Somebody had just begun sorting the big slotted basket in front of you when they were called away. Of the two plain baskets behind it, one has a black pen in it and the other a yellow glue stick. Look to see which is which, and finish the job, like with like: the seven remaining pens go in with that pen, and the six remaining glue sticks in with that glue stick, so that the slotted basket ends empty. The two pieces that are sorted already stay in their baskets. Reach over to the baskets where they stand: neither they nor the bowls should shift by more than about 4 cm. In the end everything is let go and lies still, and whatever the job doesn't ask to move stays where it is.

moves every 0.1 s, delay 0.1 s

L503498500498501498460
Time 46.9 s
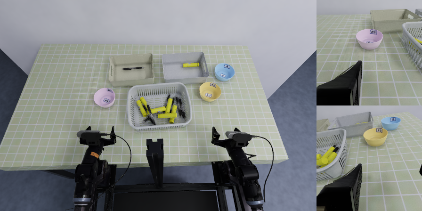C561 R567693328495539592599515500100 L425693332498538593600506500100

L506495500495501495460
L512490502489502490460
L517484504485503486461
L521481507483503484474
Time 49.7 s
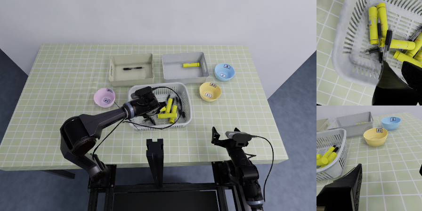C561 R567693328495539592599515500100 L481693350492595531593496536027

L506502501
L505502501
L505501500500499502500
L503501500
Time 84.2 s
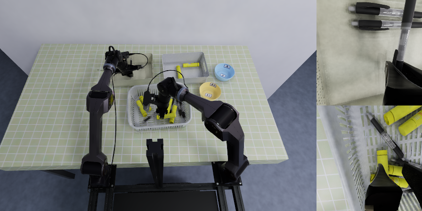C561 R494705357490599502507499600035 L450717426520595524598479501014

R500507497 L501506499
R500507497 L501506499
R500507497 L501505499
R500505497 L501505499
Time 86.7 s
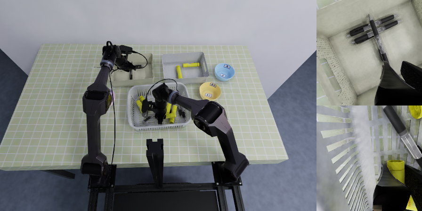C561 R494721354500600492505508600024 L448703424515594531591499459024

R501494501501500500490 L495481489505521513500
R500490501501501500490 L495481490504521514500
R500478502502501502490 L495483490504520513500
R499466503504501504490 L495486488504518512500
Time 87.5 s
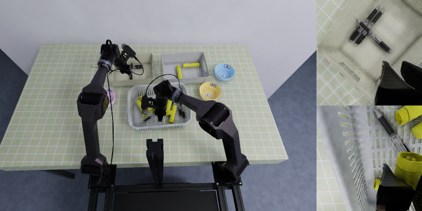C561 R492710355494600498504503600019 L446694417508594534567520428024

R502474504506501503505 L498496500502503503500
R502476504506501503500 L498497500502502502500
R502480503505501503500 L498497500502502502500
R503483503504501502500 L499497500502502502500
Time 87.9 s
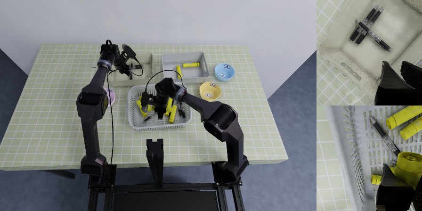C561 R492703356490599503505498600019 L445694417507594534564522426024

R503486503503501501500 L499497501
R503487503504501501500 L499497501
R503486503504501502500
R503485503504501502500
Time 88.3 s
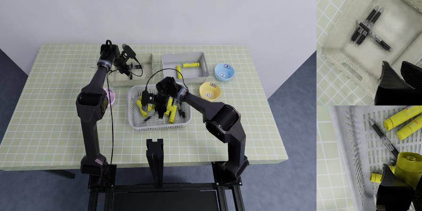C561 R492700356488599505505496600019 L445693417507593535563523426024

R502487503504501502500
R502490504503501501500
R501492504
R501494504
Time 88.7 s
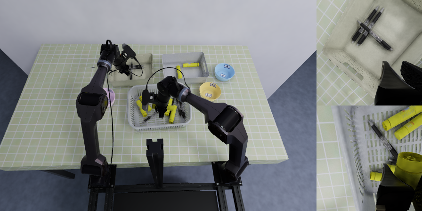C561 R492698355487599506505494600019 L445693417507593536563524426024

R501494504
R501494504
R501493504
R501494503
R501494503
R500495502
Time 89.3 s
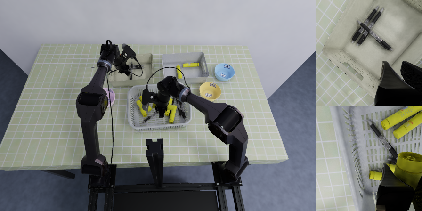C561 R493697356488599507505493600019 L445693417507593536563524426024

R500497501
hold
hold
hold
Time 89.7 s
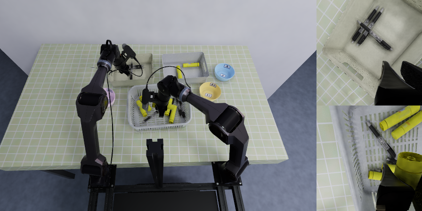C561 R492696356487599508505492600019 L445693417507593536563524426024

hold
R502496504500503500500
R504492508501505501500
R510490520502509501500
R515491530503512501500
R519494537503514502500
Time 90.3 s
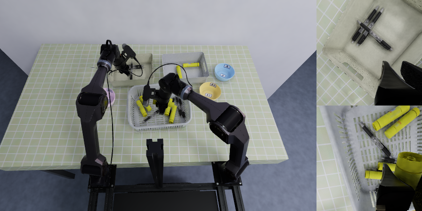C561 R494693361486598512512490599019 L445693417507593536563524426024

R520498539503515502500
R520503539503514502500
R518506540503514502500
R517506542504514503500
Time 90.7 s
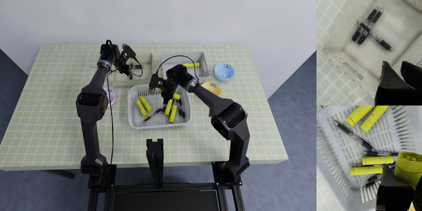C561 R501691372486598517528487595019 L445693417507593536563524426024

R516505542504515503500
R516505543504515504500 L503501495
R517504543504514504500 L507501490498500500500
R517504543504514504500 L514501481497500500500
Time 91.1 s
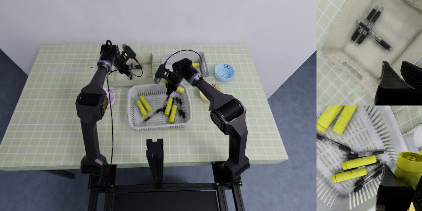C561 R508692386487596524544484588019 L445693416507593535562524426024

R517504542504514504500 L520501474496500500500
R517505542504514505500 L523501468495499499500
R517505542504514505500 L524501468495499499500
R517505543505514506500 L523501467496499499500
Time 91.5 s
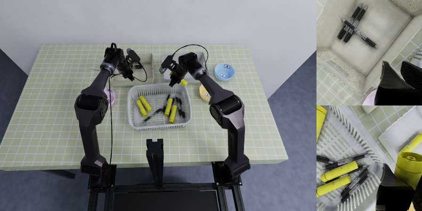C561 R514692399487595530559483579019 L452693407507595530561520424024

R517504542505514506500 L523502467496499500500
R517504542505514506500 L523502468495499500500
R516504542504514507500 L523502468495498499500
R516504543505514507500 L522502467495498499500
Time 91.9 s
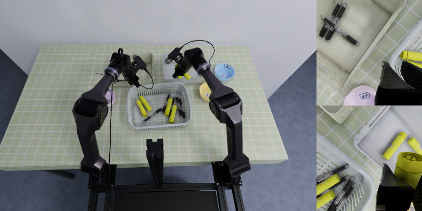C561 R521692412487592537572483568019 L460693396507596526561516422024

R516504542505513508500 L522502465494498500500
R517506541506513508500 L523503466494499500500
R517508541507513509500 L522503465494499500500
R515514539506513510500 L521504463493499500500
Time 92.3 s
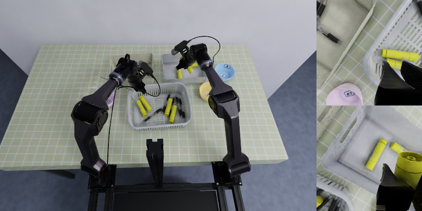C561 R528693426488589545582484555019 L468693385508597521561512422024

R513519538506513510500 L521504463493499500500
R509528532504511509500 L521507464493499501500
R507535527504509508500 L521509464493499501500
R503538518501505505500 L520513466493498501500
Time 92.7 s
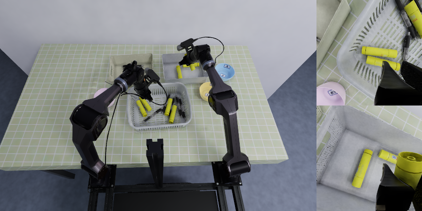C561 R534700437488585551590488541019 L475695373509598516561507421024

R500536512500503503500 L517515469494498501500
R498529505 L512513478495498500500
R497523503499500502500 L509514485496499500500
R497519502499500501500 L508514491
